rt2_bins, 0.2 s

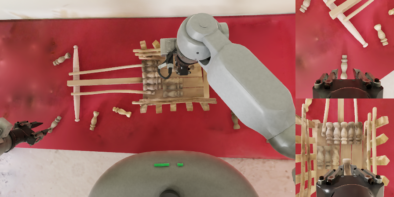R 494 -20 115, 1 14 -99, 100 6 2, 15. L 285 472 78, 21 -11 -97, -55 -83 -2, 37. Camera 301 -5 903, 11 11 -99, 1 -99 -11

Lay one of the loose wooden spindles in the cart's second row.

0 126 136 124 128 129 126 255 122 133 120 131 135 125 157
